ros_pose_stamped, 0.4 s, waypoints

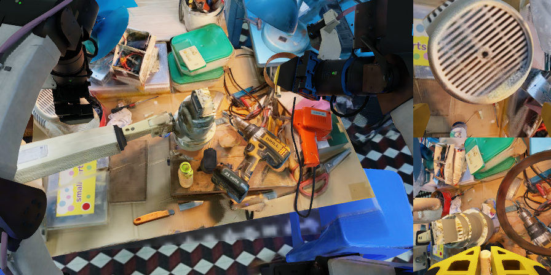R 360 -180 282, 48 54 -69, 7 -81 -58, 8. L 400 233 202, 15 26 -95, 97 16 20, 94. Camera 53 4 734, 40 -7 -92, -7 -100 4
right_pose: {position: {x: 0.3602, y: -0.1797, z: 0.2817}, orientation: {x: -0.920, y: 0.044, z: -0.246, w: 0.303}}
right_gripper: {position: 0.0078}
left_pose: {position: {x: 0.3997, y: 0.2330, z: 0.2018}, orientation: {x: -0.629, y: -0.762, z: -0.149, w: 0.025}}
left_gripper: {position: 0.0936}

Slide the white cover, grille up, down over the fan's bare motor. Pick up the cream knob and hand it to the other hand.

right_pose: {position: {x: 0.3602, y: -0.1764, z: 0.2887}, orientation: {x: -0.914, y: 0.034, z: -0.259, w: 0.309}}
right_gripper: {position: 0.0000}
left_pose: {position: {x: 0.4055, y: 0.2398, z: 0.1715}, orientation: {x: -0.621, y: -0.760, z: -0.170, w: 0.083}}
left_gripper: {position: 0.0944}
